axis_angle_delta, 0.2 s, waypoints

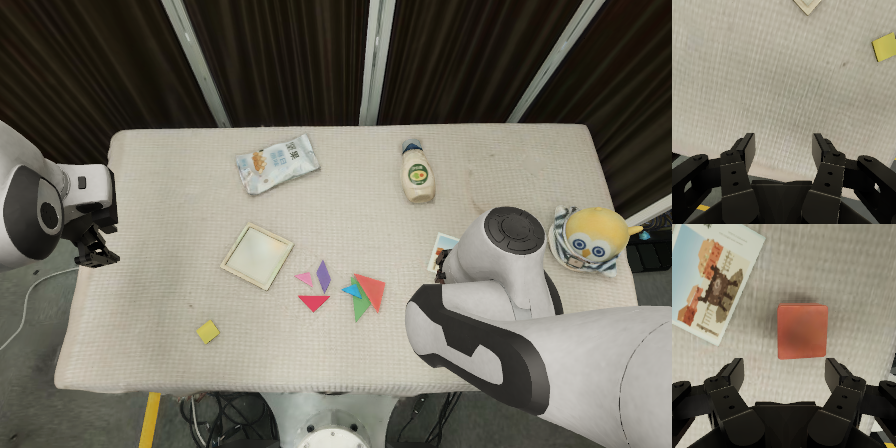R 363 -221 81, -1 1 -100, -99 -15 1, 72. L 437 396 169, 0 0 -100, -95 -30 0, 51. Camera 173 -24 850, 41 2 -91, 2 -100 -1

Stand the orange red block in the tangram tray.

right position: -0.4 -0.8 0.1; rotation: 0.01 -0.76 -0.65 0.5; gripper: 7.2
left position: 0.0 0.0 0.0
